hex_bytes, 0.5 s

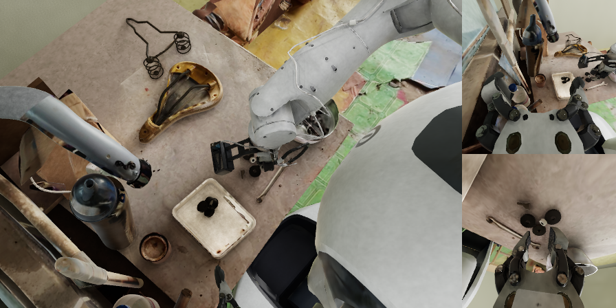R 77 908 319, -1 100 0, -17 0 98, 37. L -80 671 10, -61 20 77, 79 5 61, 120. Camera 929, 0 94 34, 100 0 0

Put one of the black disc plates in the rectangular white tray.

7FE7FB82E800800800BAE800800800800800800000
